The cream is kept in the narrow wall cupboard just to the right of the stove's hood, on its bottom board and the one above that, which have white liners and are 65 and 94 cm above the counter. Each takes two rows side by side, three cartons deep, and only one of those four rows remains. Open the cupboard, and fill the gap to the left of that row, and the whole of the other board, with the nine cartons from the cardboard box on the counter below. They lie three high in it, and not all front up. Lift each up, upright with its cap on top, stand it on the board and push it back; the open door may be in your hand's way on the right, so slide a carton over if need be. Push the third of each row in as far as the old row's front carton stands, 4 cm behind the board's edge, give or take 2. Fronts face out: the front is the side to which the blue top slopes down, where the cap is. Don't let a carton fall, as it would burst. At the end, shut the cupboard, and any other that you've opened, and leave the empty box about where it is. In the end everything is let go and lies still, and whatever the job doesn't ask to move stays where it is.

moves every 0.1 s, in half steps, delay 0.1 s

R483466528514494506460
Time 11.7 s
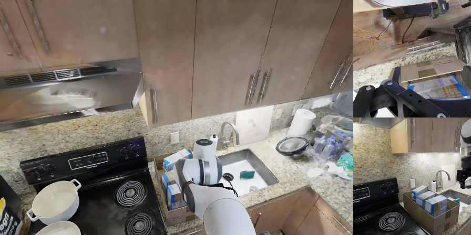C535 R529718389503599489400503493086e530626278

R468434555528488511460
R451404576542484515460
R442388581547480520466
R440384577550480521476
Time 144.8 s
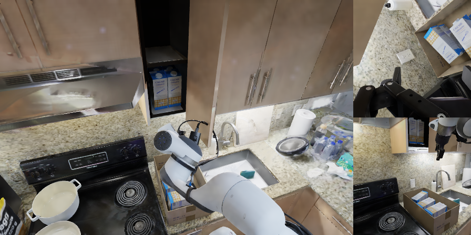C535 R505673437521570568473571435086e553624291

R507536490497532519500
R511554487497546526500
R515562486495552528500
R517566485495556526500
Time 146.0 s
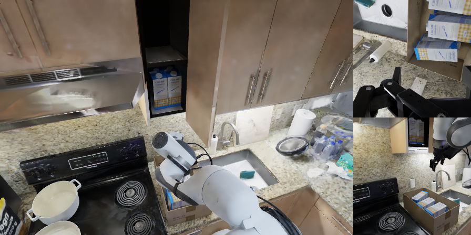C535 R507697434528584547411541480086e541618298

R513566494496562522500
R512566497495560520500
R511566501495560520500
R507564504495560520500
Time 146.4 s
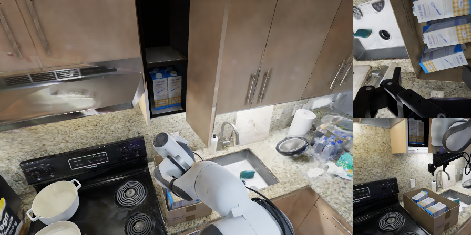C535 R508707432529589536404528507086e537616304

R505566509498560521500
R503566512498560521500
R501568512498560521500
R501568512495560520500
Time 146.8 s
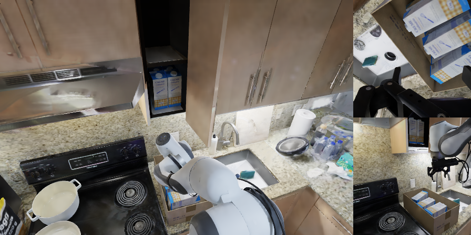C535 R508717432527593526408516536086e533615310

R501568512495560520500
R500568515495560520500
R500570515495560518500
R500570515495562518500
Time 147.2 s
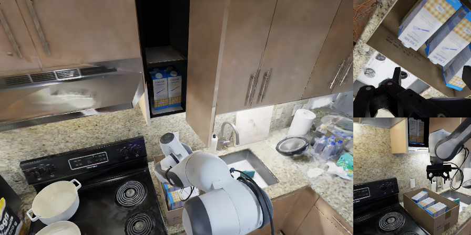C535 R508726433522596517422507562086e529614319

R498572515493562519500
R498572515493560519500
R498572515493560519500
R500572515493560519500
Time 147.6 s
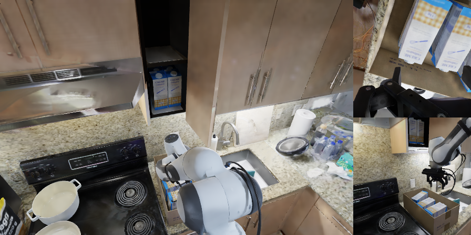C535 R507736434514599509444501583086e526614327

R502570514493560519500
R503550512493542512500
R504532507495526505500
R502516506496512501500
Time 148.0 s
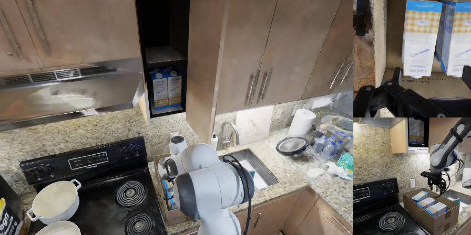C535 R507744435507600504464499593086e524615334

R501506502498506499500
R502504499
R501504498
R501506498
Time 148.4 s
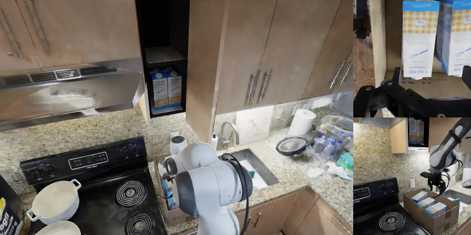C535 R507744436507600504466499594086e524615336

R501504498
R501504498
hold
hold
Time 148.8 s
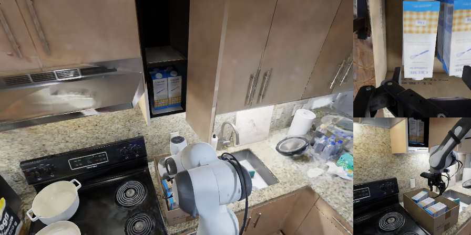C535 R507745436508600503467500594086e524616336

hold
R501496498
R501498498
R501498498
hold
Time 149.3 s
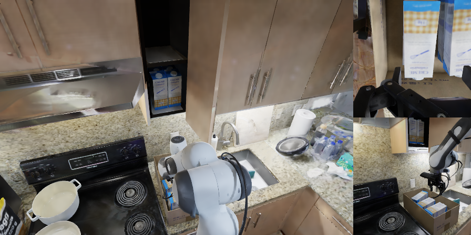C535 R507745436508600503467500594086e524616337

hold
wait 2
R505538503501502502500
R510580506499502504500
R513622509500502506500
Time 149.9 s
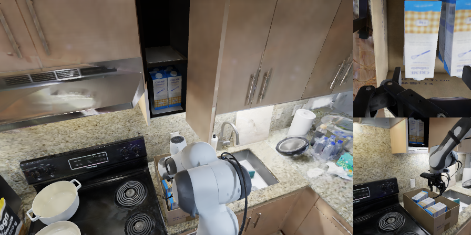C535 R507748436508600501467501594086e523617340

R517650510501502510500
R515648508501502512500
R515632508503500512500
R511600511505498509500
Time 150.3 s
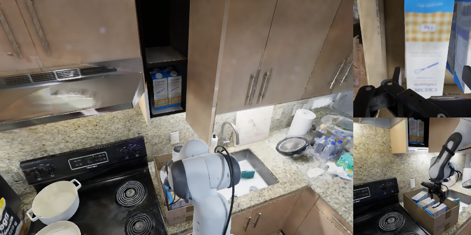C535 R509768436505600500469502595086e520621352

R507576510504498507500
R503556512504498507500
R502546514504496507500
R502540514506496507500
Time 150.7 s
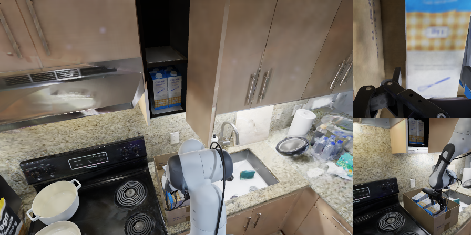C535 R509778435503600499469502595086e518625361

R504540513506496507500
R505538511505498505500
R505538511504498505500
R506536513504498505500
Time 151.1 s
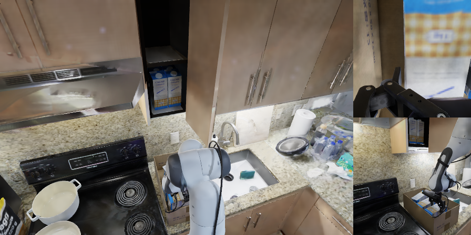C535 R509783435502600499469502595086e517628365

R504534513505498505500
R506526513505498505500
R505518511505498505500
R505510511505496505500
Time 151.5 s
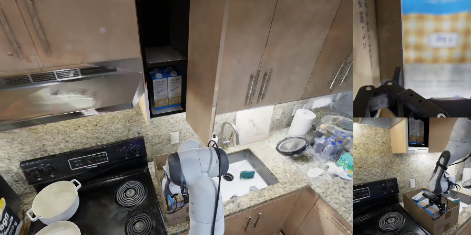C535 R509787435501600498469502595086e517630368

R507504510507496502500
R507504510507498502500
R507504509507498502500
R507504504
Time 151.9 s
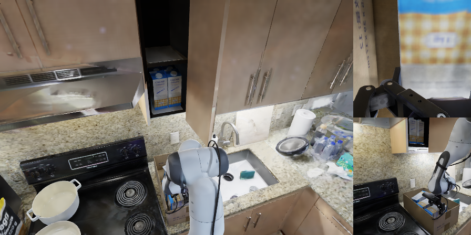C535 R509787437500600500469500595086e517630369

R508504500
R505502496
R503500495
R501498496
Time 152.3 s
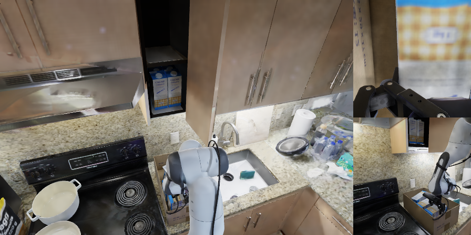C535 R510788437500600501468499595086e517631370

hold
hold
R500496500
R500496500
R500496500
R500496500
R500496500
R500496500
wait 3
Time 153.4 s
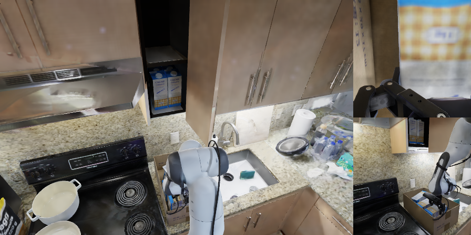C535 R510787437500600501468499595086e517631369

hold
hold
hold
R499500498498500501460
R499500498498500501460
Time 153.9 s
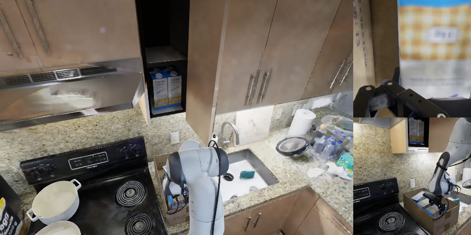C535 R510787437500600501468499595082e517631369

R499500498498500501460
R499500502500500500460
R499502502500500500460
R499502502498500501460
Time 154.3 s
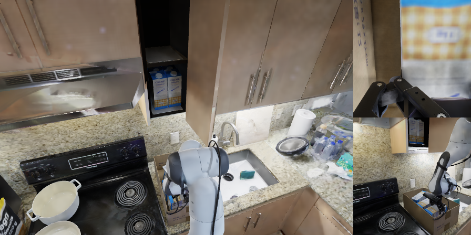C535 R510787437500600501468499595068e518630369

R499502502498500501460
R499502502498500501460
hold
hold
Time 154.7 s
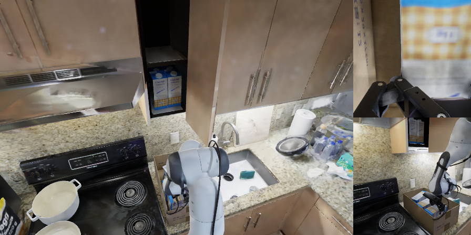C535 R510787437500600501468499595067e518630369

hold
hold
R499474502
R499446502
R498448501
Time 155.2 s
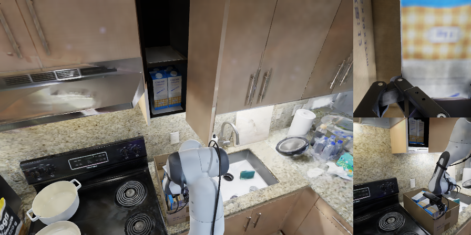C535 R510787437500600500468500595067e518630369

R499450502
R499454504
R500458506506500500490
R500460506506500500490
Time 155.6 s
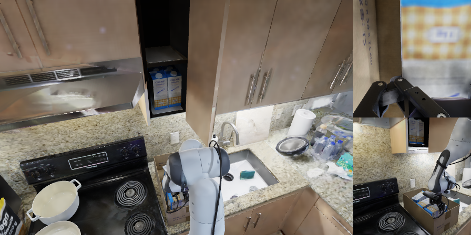C535 R510785436500600498468502595067e518629367

R500462506506500500490
R501464504506500500490
R502472501
R504482499
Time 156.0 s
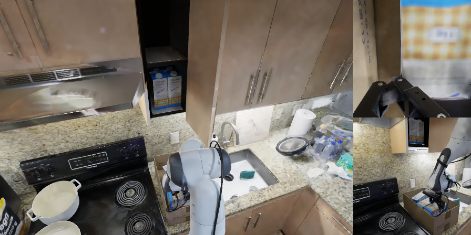C535 R509781437499600500468499595067e518628365

R503494497
hold
R502506501
R501506504
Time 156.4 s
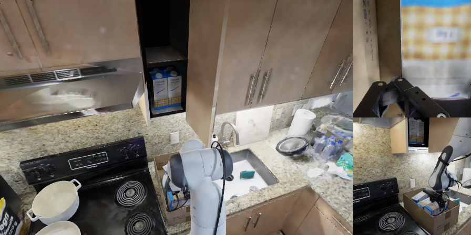C535 R510780436499600500469499595067e519626363

R500504506
R498504507
R498504507
R498504507
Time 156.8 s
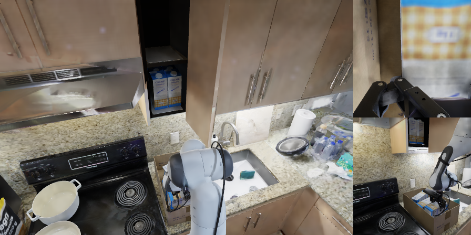C535 R510780436499600501468499595067e519626363

R498486507
R500466506
R502426506502498501490
R501390504503496503490
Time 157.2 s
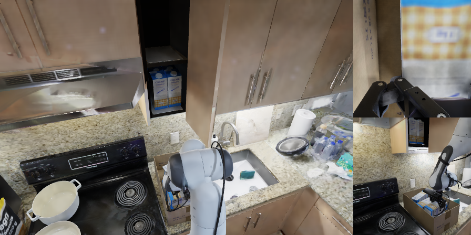C535 R510778437499600501467499595067e519625360

R497354503507492502490
R494332502511486503490
R485324498517478501490
R477324492521474502490
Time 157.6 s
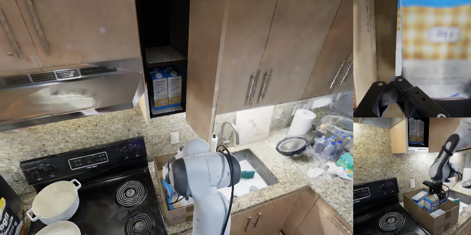C535 R509757441498600506463494593067e522619347

R470330488523470500490
R465334487525468499490
R462338490527466499490
R460338492530466496490
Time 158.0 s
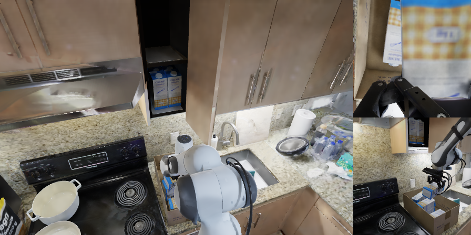C535 R504733441497598518450483585067e526615327

R462336496532466495490
R464336498531466493490
R466334499533466493490
R469332500533466493490
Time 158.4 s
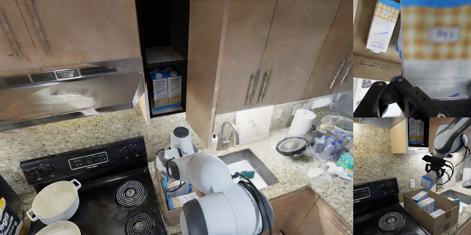C535 R499710441495595532437473573067e530615310

R472328504535466492490
R472324506535468490490
R473322508537468490490
R472320510537468490490
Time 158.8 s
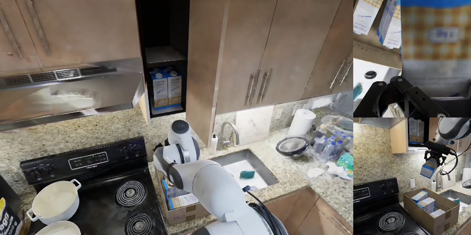C535 R496687440493589546426464557067e534618297

R472318512536468488490
R474318511538470487490
R479316514538470487490
R481316516538472487490
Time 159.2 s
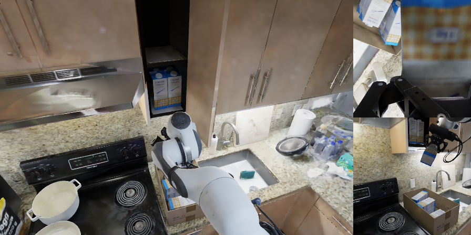C535 R493664440489580559418459540067e537621288

R487316520540472487490
R490314524539472485490
R492314529541472484490
R490360530530480489490
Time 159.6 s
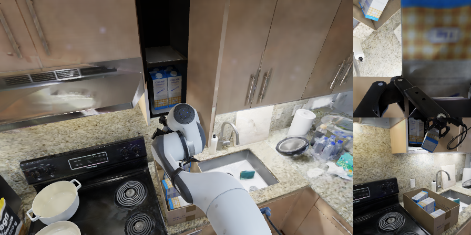C535 R493640439486569571411459522067e540624284

R486358533532480489490
R484350538534478488490
R481328543542476486490
R480358541535480490490
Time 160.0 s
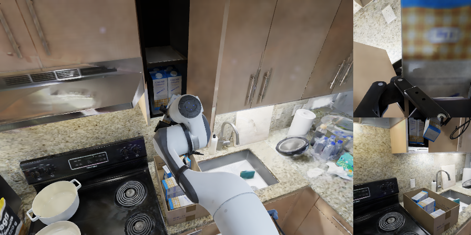C535 R494623440483560578408462509067e542625283

R479350545537480490490
R477342550540478487490
R475368551534482488490
R472354556538482487490
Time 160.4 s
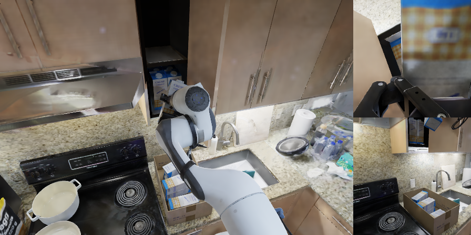C535 R495606441479550584406465497067e544624285

R467342561542480486490
R466366557537484490490
R465352562540484489490
R462340565544482486490
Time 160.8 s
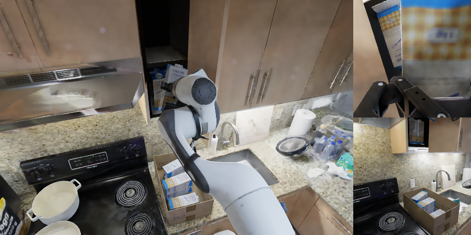C535 R495591443475540588406470486067e546623289

R463366560538486487490
R459354568540486487490
R454342575546484485490
R455366569539486489490
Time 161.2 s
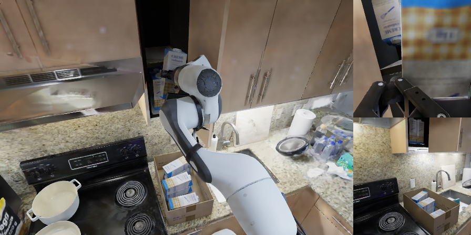C535 R494575447471528591405478477067e546621295

R448354575544486488490
R443344580548486487490
R445368569543488490490
R439356573547488489490
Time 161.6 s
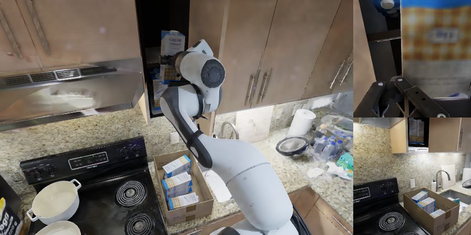C535 R493559453467515593406487469067e546618304

R436346576553488489490
R439370563545490492490
R444402551535494492490
R448434535524498495490
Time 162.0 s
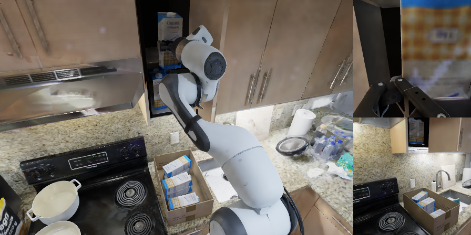C535 R491547459463503593407496463067e544616312

R449448525520498497490
R453454519518498497490
R455456517516498498490
R457464516514498498490
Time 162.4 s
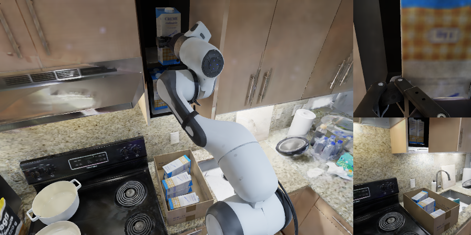C535 R489543460463499593407498463067e542616316

R465478516510498499490
R475490515
R488500510
R499504504
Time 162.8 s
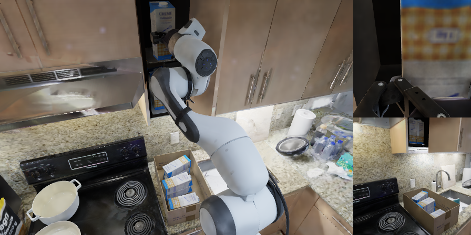C535 R484540463462495592408500462067e539615319

R506502498
R509502495
R509502495
R507504496
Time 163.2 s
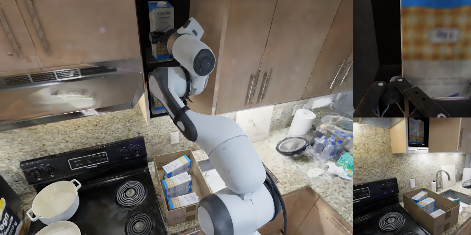C535 R484540463462495592407500462067e539615319

R508506498
R506508498
R504508499
R493508527
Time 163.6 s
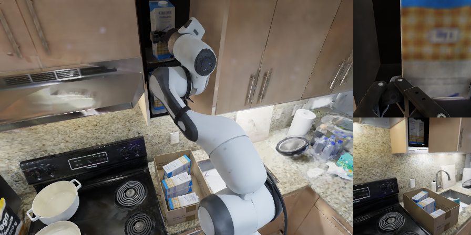C535 R485539463462494592407500462067e539615320

R480506555
R473504576
R461496592
R453486600
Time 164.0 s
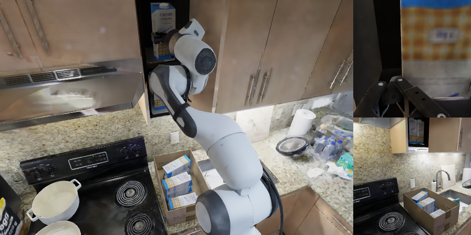C535 R485542470462496592408499462067e535615325

R450478595
R449476587
R451476576
R458482551
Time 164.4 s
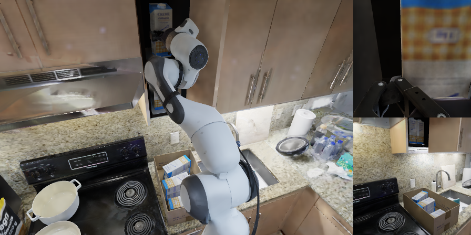C535 R481543484462496592408498462067e527615335

R466490528
R475504509
R485516498
R492512494
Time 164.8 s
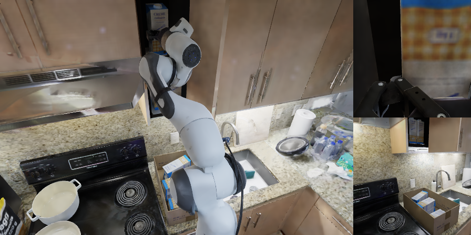C535 R477544488463496593407500462067e522617340

R494520493
R495524489
R494524487
R491524484
